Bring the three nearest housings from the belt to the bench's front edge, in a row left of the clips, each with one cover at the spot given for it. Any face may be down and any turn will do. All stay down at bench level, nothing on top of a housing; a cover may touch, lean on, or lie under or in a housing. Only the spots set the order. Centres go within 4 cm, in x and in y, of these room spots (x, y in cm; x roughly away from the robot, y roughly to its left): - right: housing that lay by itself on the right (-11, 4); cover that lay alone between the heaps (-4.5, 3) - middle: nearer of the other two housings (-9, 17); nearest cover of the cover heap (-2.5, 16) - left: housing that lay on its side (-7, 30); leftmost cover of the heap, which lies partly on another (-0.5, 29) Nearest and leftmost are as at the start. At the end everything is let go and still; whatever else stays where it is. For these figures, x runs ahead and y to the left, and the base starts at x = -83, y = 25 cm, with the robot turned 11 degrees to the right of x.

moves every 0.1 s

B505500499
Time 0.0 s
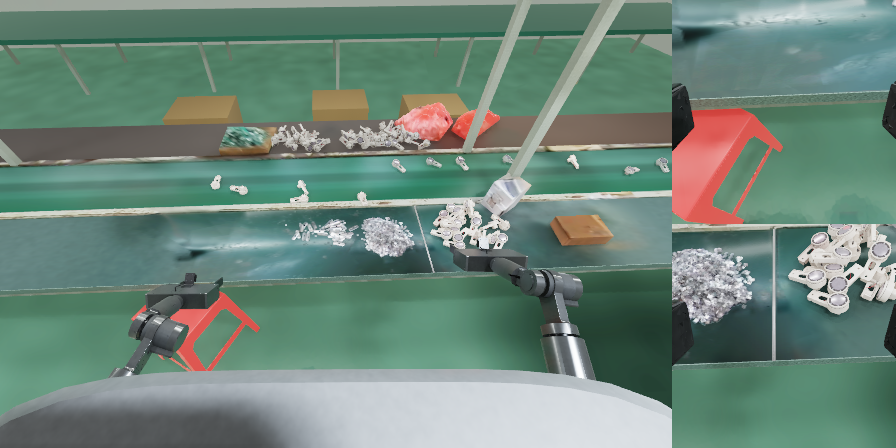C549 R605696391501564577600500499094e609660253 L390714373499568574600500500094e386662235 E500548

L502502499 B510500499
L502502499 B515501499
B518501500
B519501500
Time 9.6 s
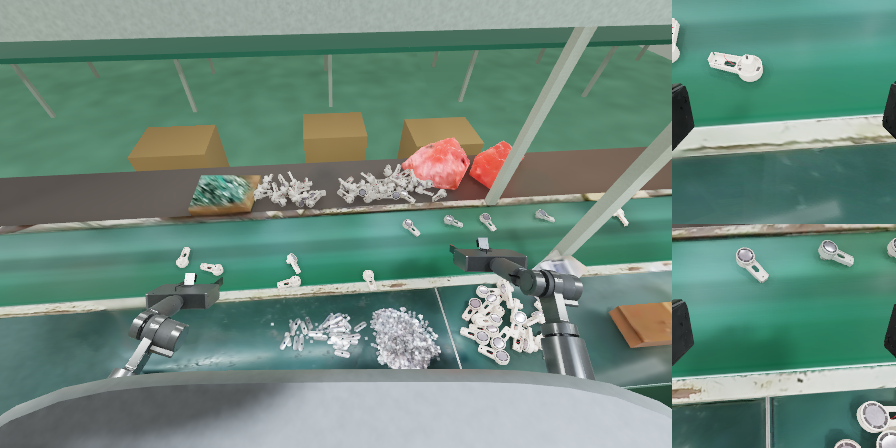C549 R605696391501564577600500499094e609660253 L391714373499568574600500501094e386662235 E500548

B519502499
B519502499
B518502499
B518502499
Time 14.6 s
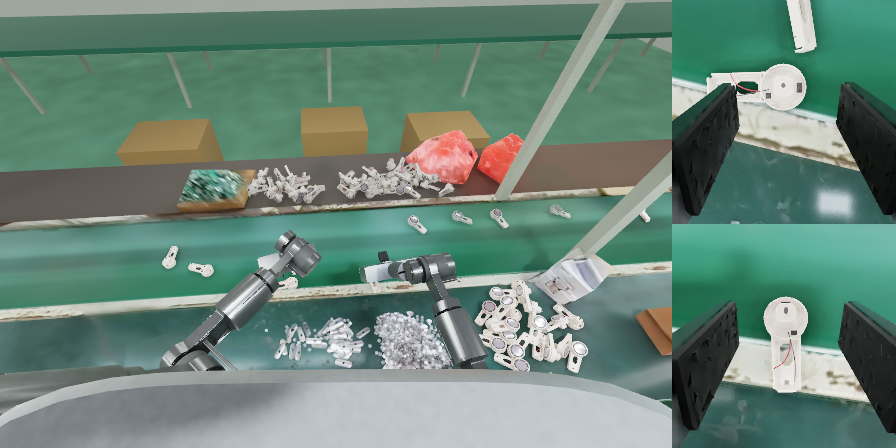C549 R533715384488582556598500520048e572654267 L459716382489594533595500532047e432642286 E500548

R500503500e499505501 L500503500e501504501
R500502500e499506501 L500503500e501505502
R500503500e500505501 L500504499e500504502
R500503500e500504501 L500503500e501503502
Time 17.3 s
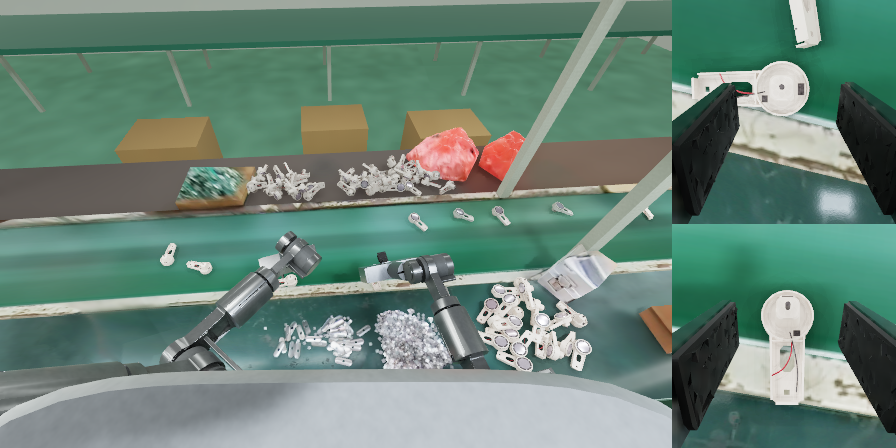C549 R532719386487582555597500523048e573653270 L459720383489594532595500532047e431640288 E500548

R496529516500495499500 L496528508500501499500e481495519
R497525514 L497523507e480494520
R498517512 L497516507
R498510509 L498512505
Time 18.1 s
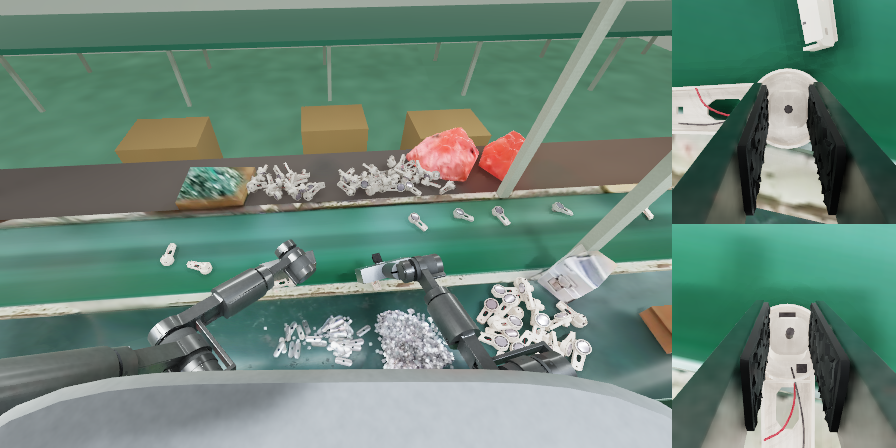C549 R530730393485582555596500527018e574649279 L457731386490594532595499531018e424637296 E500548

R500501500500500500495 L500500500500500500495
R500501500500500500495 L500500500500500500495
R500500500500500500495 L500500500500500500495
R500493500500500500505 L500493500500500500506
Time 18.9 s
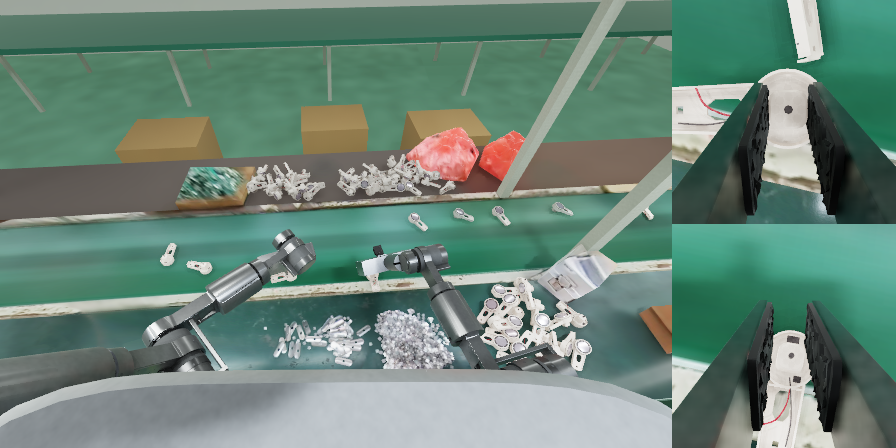C549 R530718394485582555596500527014e574649278 L457720386490594532595499532017e421638296 E500548

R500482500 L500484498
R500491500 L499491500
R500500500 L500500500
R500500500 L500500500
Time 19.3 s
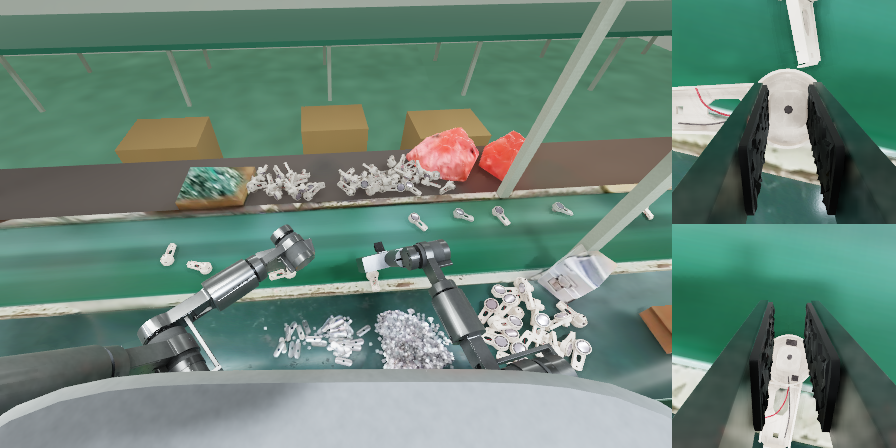C549 R530715393485582555596500527014e574649278 L457716386490594532595499532017e419638297 E500548

hold
hold
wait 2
R502503492500500500533
R504506484500500500533
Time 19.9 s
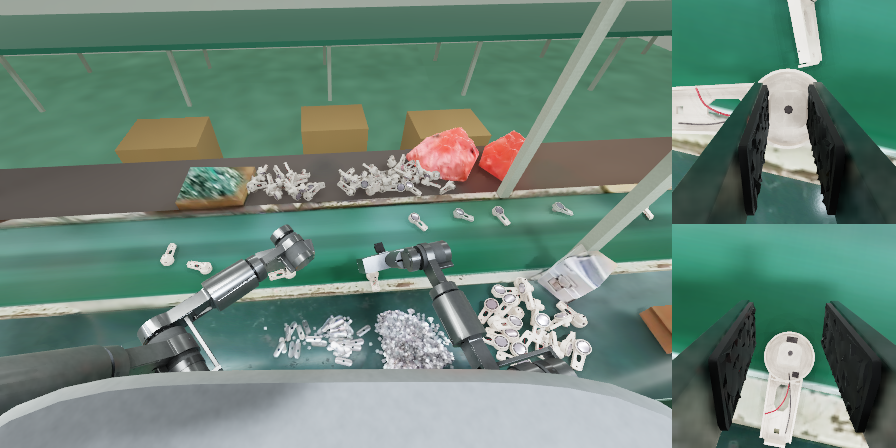C549 R531715391485582555596500527039e575650276 L457716386490594532595499532017e419638297 E500548

R506508481500501500515
R506509480
R503505488
R500502497
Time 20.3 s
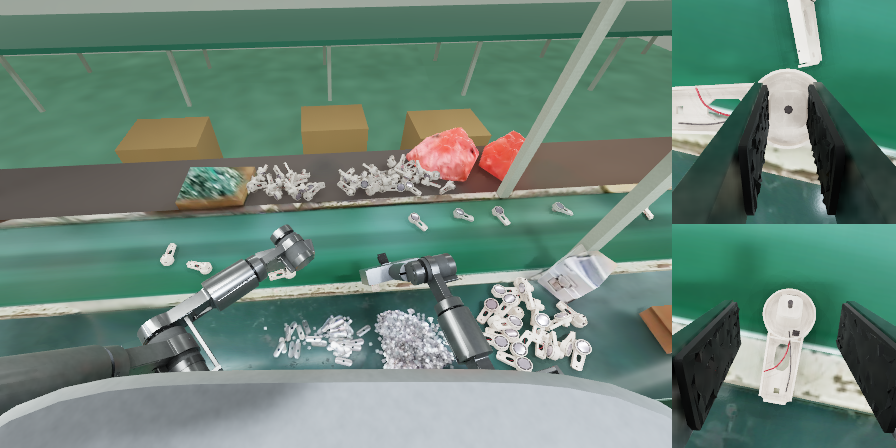C549 R533718385485582555597500526046e576654269 L457716386490594532595499532017e419638297 E500548

hold
hold
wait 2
R499511505500504501500
R498521510500509501500
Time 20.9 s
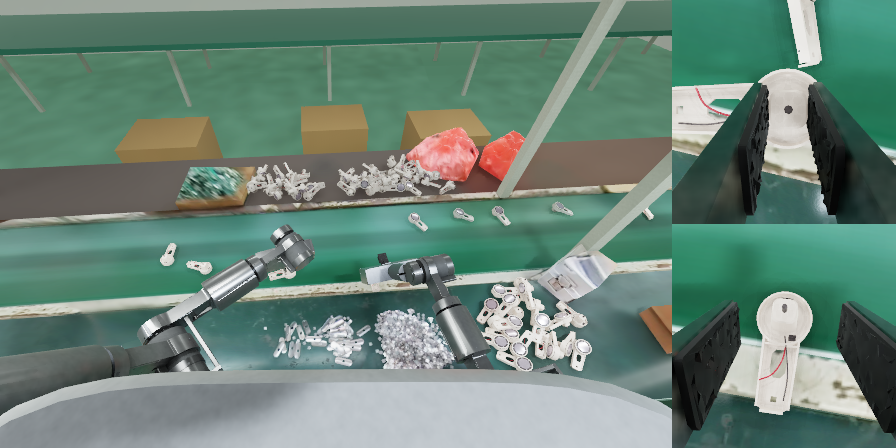C549 R533721387488582556598500521046e575653271 L457716386490594532595499532018e419638297 E500548

R497522513500507500500
R496522515500504500500
R497517511
R497508509
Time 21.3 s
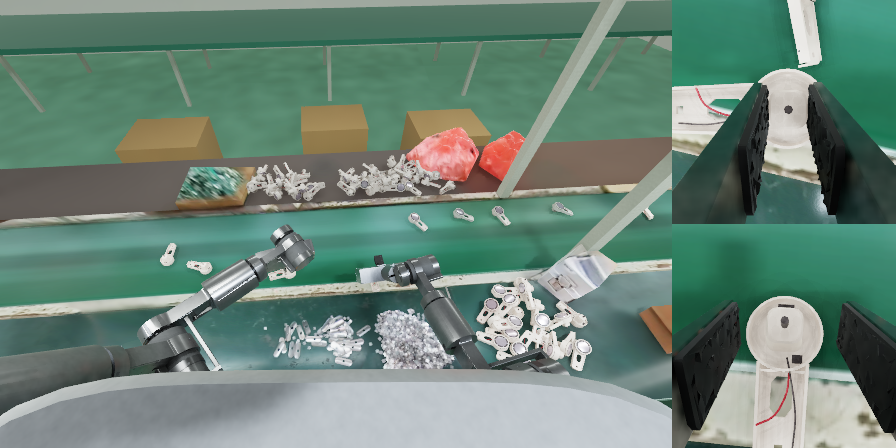C549 R532730391491582556599500516046e572649276 L457716386490594532595499532018e419638297 E500548

R499505504500500500466
R500501501500500500466
R500500500500500500484
R500500500500500500495
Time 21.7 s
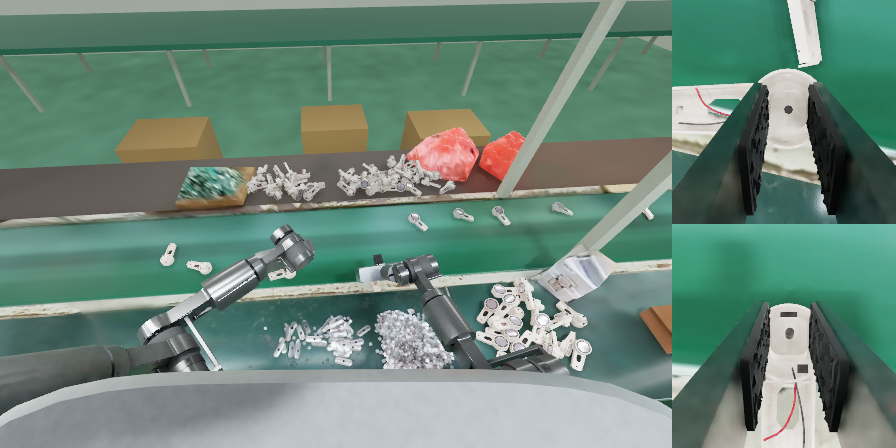C549 R531730392491582556599500516017e571649277 L457716386490594532595499532018e419638297 E500548

R500500500500500500495
R500500500500500500495
R500494500500500500505
R500487500
R500477500e507503499
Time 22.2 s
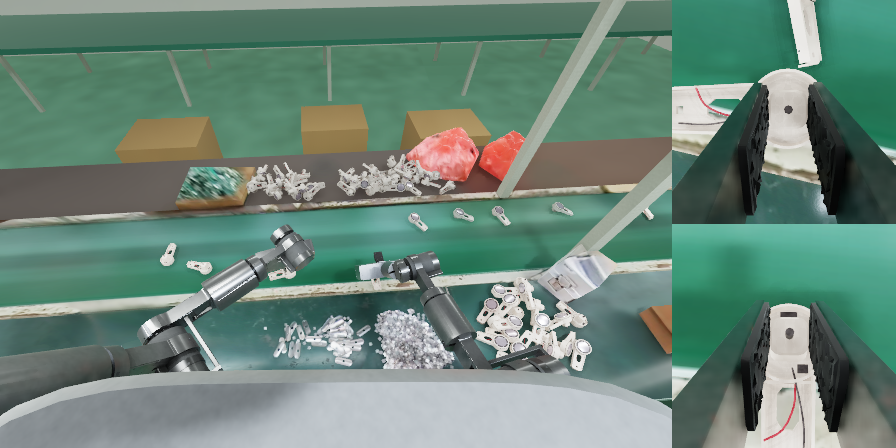C549 R531725392491582556599500515017e572649277 L457716386490594532595499532018e419638297 E500548

R500468501e508503500
R500474500
R500482500
R500491500
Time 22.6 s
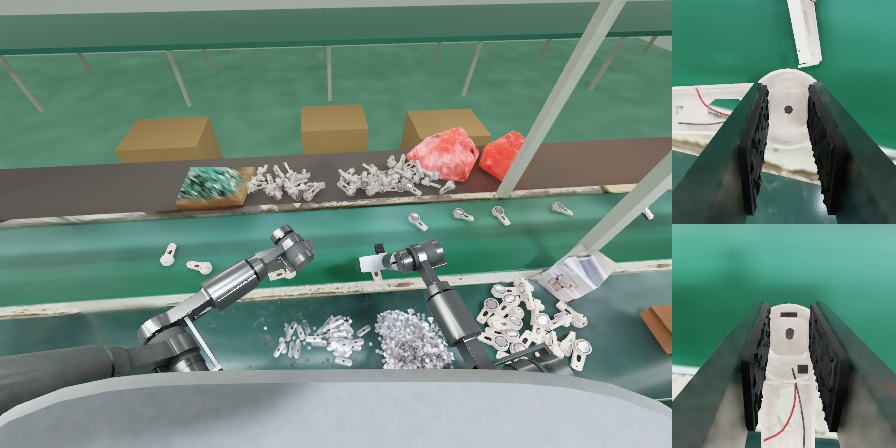C549 R531715393491582556599500516017e573649277 L457716386490594532595499532018e419638297 E500548

hold
hold
hold
hold
R498500490500499500490 L503501489500502500490
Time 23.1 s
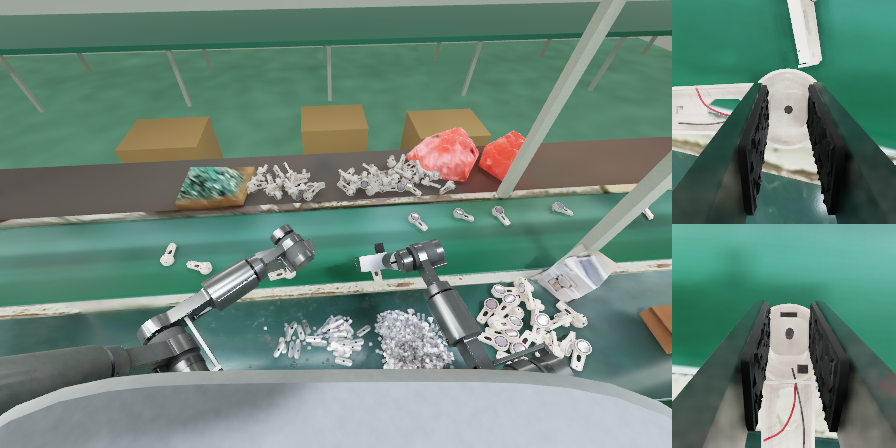C549 R531715392491582557599500516017e573650275 L457716386490594532595499531018e418639296 E500548

R496501480500498500490 L506501479500505500490
R492503463500495500504 L511502461500511500504
R490502449500492500500 L514504446500515500500e474528470
R489502443500490500500 L517503441500519500490e471526468
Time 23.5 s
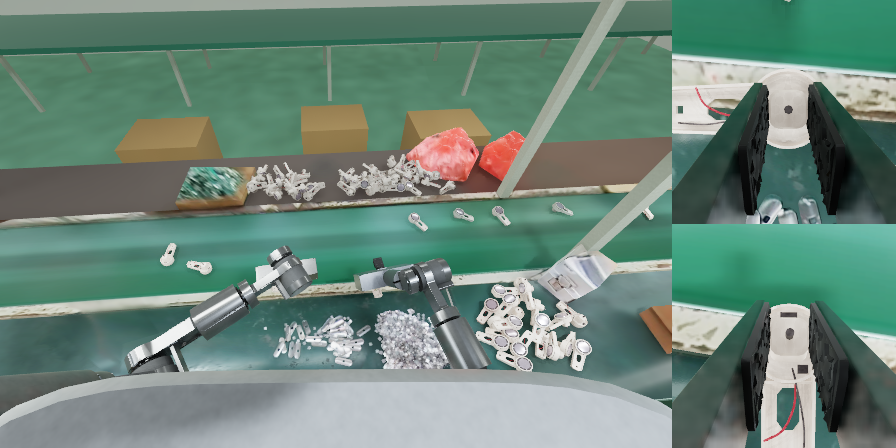C549 R527715375486582556597500525017e576656262 L463715368497594534599499513017e411648286 E500548

R489506440499489500500 L516503441500523500490
R489506440499488500500e522514458 L516505440499524500504
R489504442500487500500e524511461 L516503440499526500500
R490503442500486500500 L516503440500527500500e488520456
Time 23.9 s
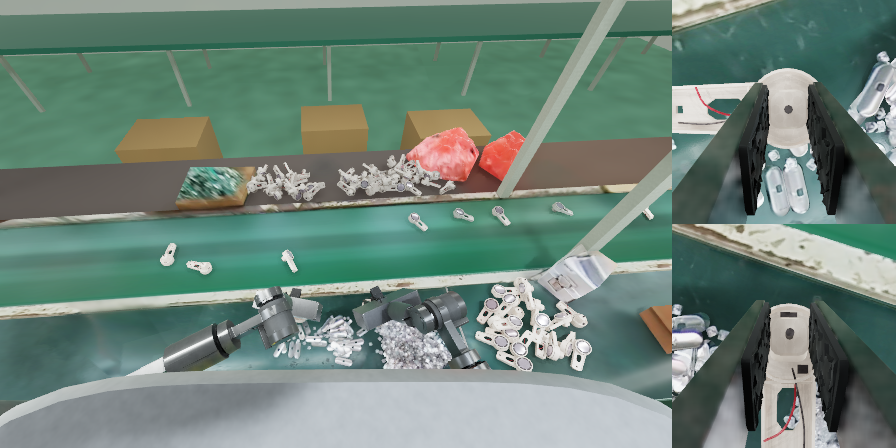C549 R522716350475582552590500543017e585662244 L470716343509594533596500473017e400655274 E500548

R490503441499486500500 L516503440500527500500e494519451
R490504440499486500500 L517504438499527500500
R489503442500486500500 L517503439500527500500
R489504441500487499500 L517503439500526500500e494510463
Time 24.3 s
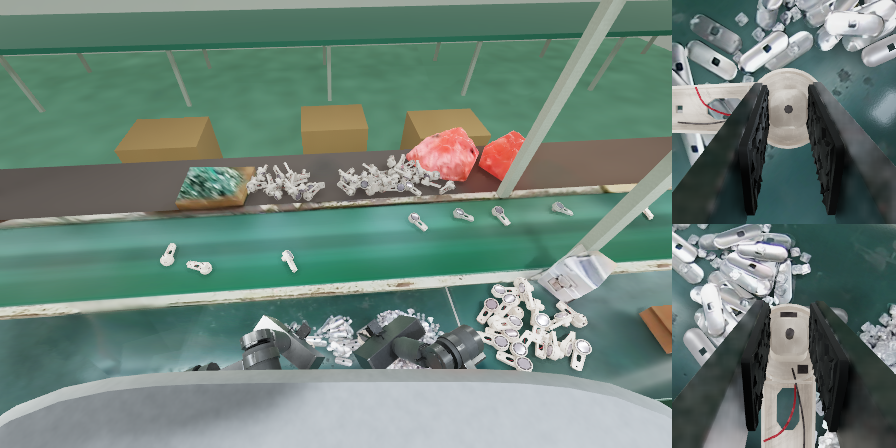C549 R518716325465582546579500561017e594663229 L477717317521594526577501436017e395661259 E500548

R490504441499488499500 L517503439500524500500e502510457
R489503441499489500500 L518504437499521500500
R489503442500490500500 L517503439499520500500
R491513449500493500500 L514510446500515500500e513505444
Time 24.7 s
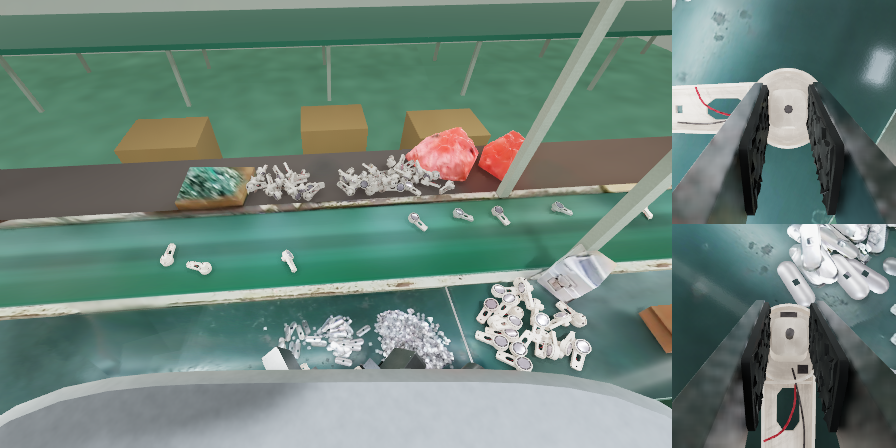C549 R512718301458582539568500573017e601662215 L485719292528594518553501415017e395664242 E500548

R493522458499496500500 L514518450500510500500e513502443
R496524476 L509524469499505500500
R499524493 L502526492
R500517499 L499519500e509499477
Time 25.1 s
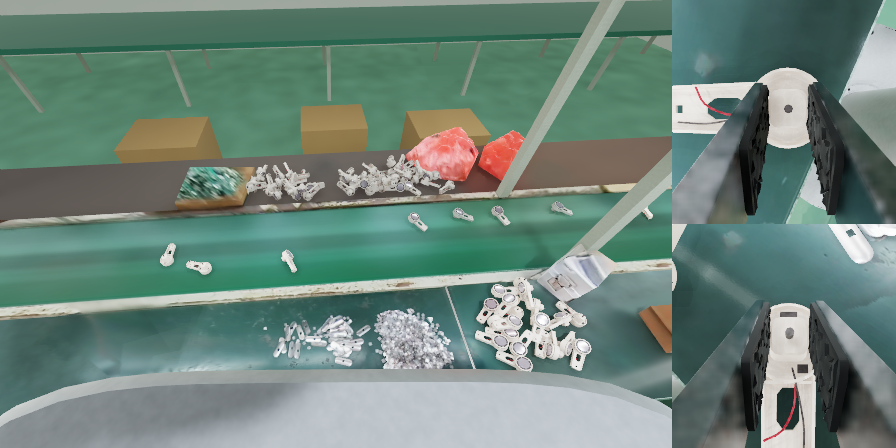C549 R511727292457582537566500575017e603661209 L487728282530594516546501411017e398664228 E500548

R500510499 L500512500e516498471
R500505500501500500514 L501506498499499499514
R500502500500500500514 L503501498499500499514
R500501500500499500505 L500501500500500500505
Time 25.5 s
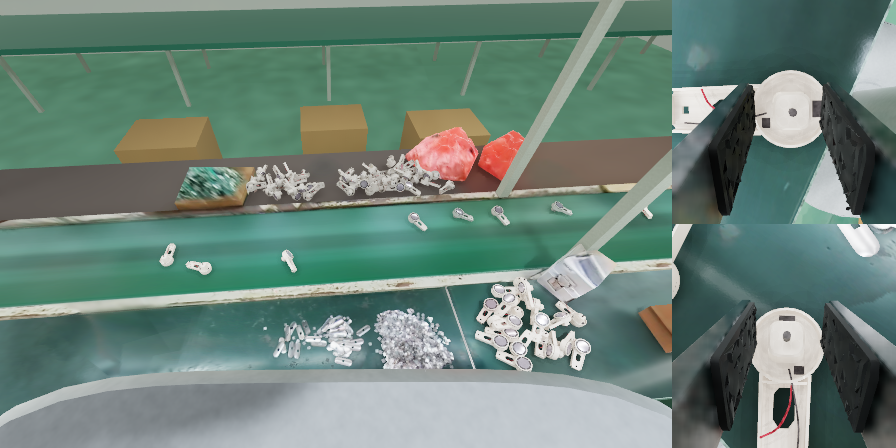C549 R511729292457582538566500575030e603661209 L488730281530594516547500412031e401664222 E500548

hold
hold
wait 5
R500496500 L500489501
R500491500 L500478501
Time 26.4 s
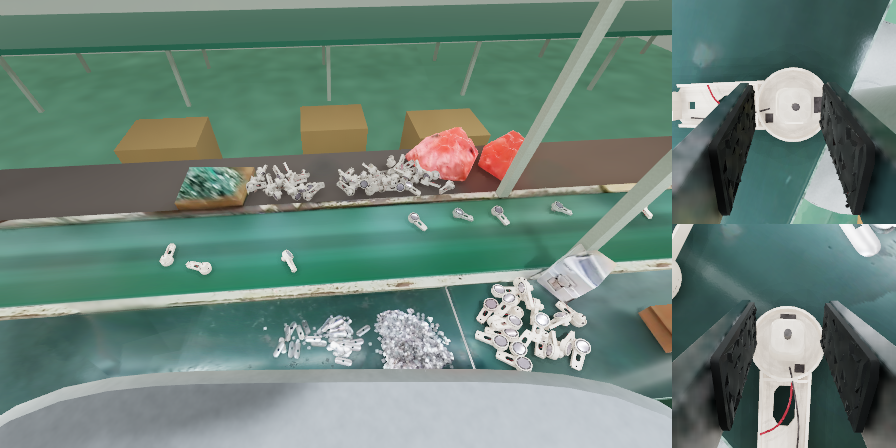C549 R511728292457582538565500576030e603661209 L487728281530594516547500412031e402664223 E500548

R499484502 L492477520499498500500e517499496
R499479503 L486479540499496499500e518500507
R498485508495508499539 L484489550497490495500
R497492513490516497539 L482498556496485493500
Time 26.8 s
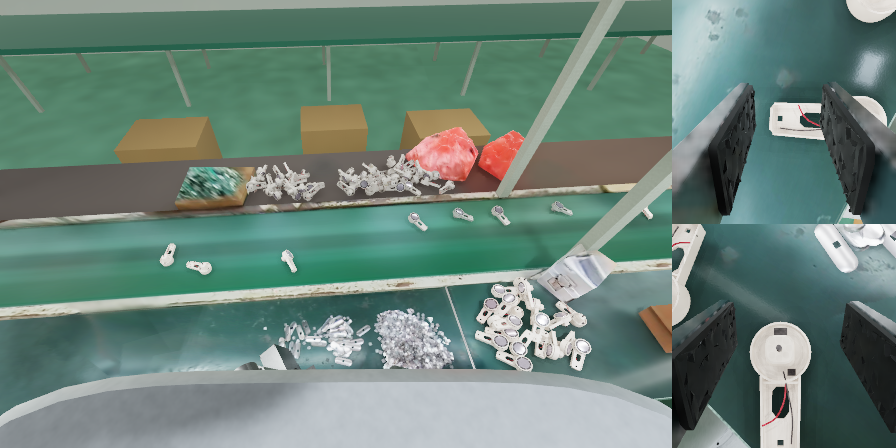C549 R511722294461585536572503570060e597661210 L481720298532593516555495417031e407663227 E500548

R494497513489519496519 L481499559495481492500
R494501513489519496500 L481499558494480491500
R494501513489519496500 L480499559493477491500e494499534
R493501513489519497500 L480500560493475490500e492498535
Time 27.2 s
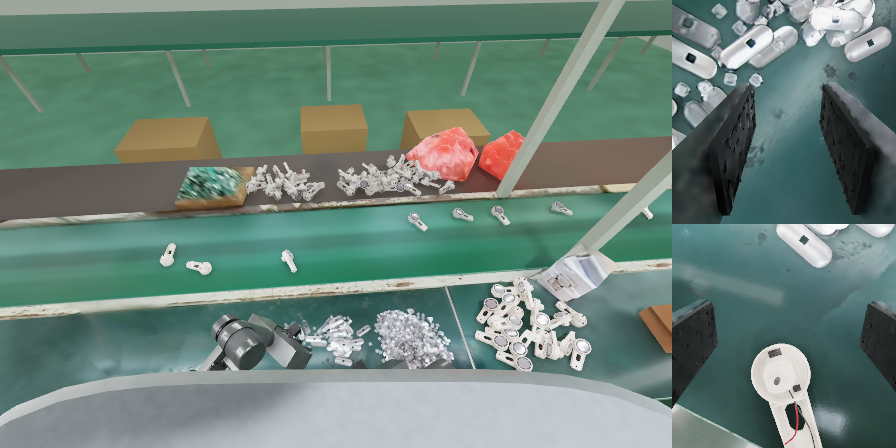C549 R509722300477592530589507545070e575659215 L474720324540590519578478441031e407663240 E500548

R493501513488519497500 L481499560493475489500
R495502513488519496500 L479499559492474489500
R494501514489519496500e473495539 L480499559492474489500
R494501514489519496500e481496544 L482499559493474489500e494493535
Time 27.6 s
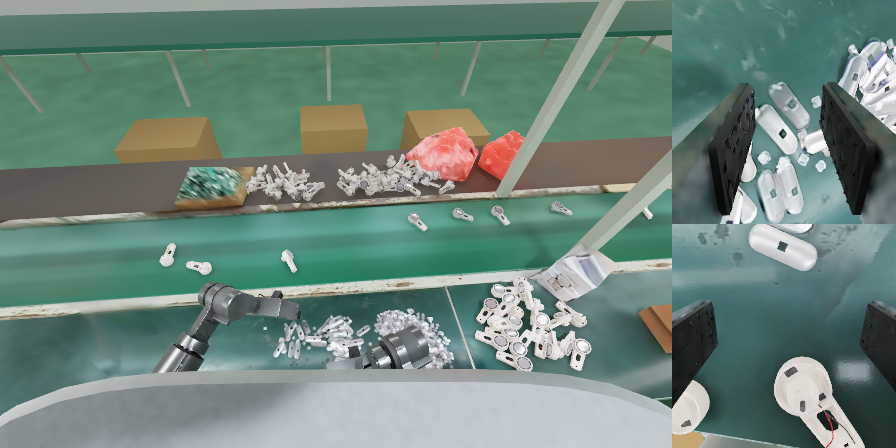C549 R507723305490598517599507514070e559656228 L464720349545585525589459479031e408661254 E500548

R495502516489518496500 L482498559493475489500e490492537
R494502516489518496500 L479499559493476490500
R494501516491516497500e488491544 L481499559494478491500
R494502516492513498500e497493544 L480498559495480492500e494484542
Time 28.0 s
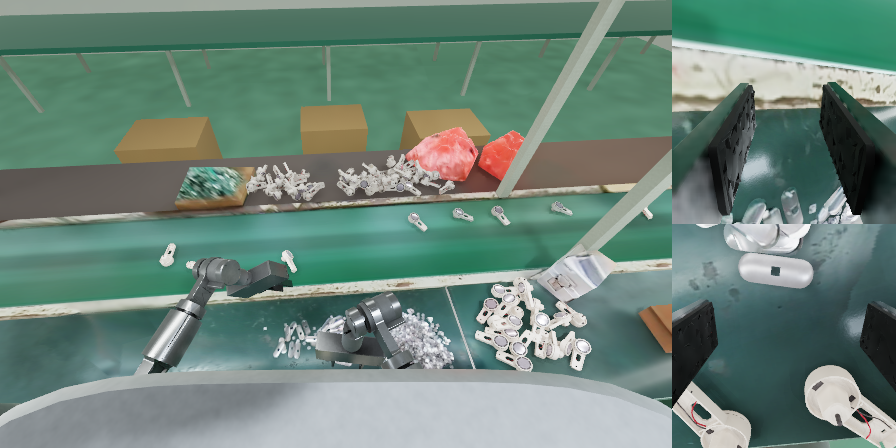C549 R505725311498600503599502487070e552652245 L456720374547582533583446515031e407655270 E500548

R496502514495508498500 L481499558495483493500e488481546
R497501512498504499500 L480498558496485494500
R498500505e508501515 L485499543498492496500
Re513505512 L490497530500498499500
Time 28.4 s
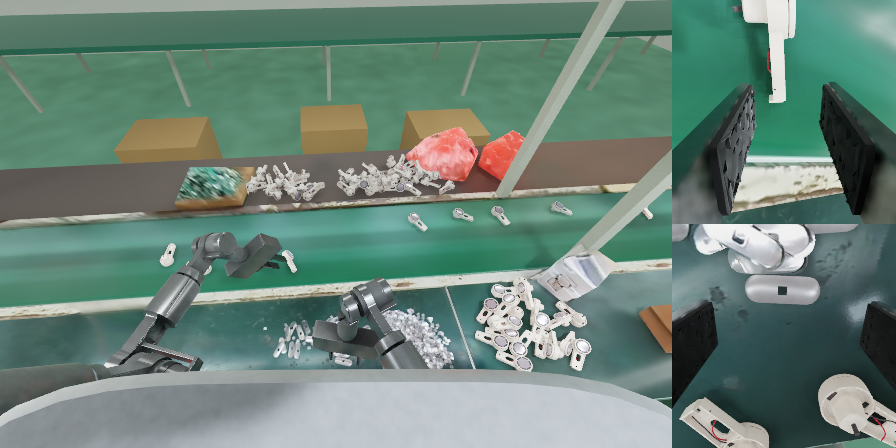C549 R504725315499600499598500481070e552650254 L449720395547580538574441531031e404647286 E500548

L495498516
L499500503
Le495500501
Le495500501
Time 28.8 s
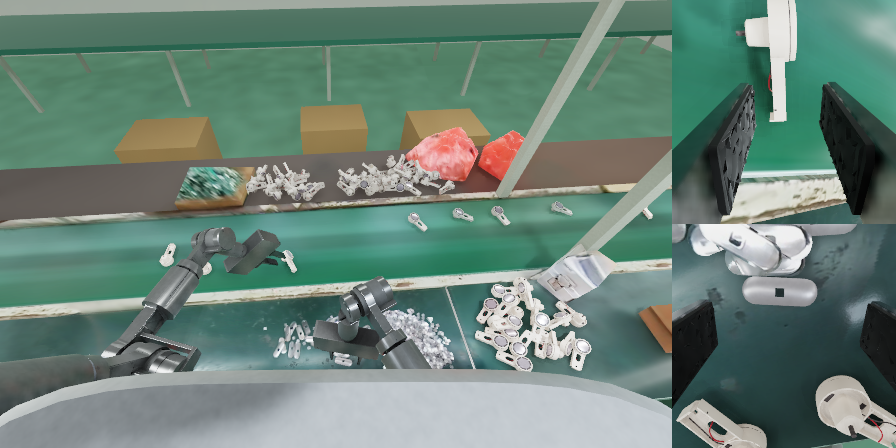C549 R504725315500600499598500482070e553651255 L448720398547580538574441532031e402645290 E500548

hold
hold
hold
R499509503500501500500 L504507502500499500500
R497518505500503500500 L508513504500498499500
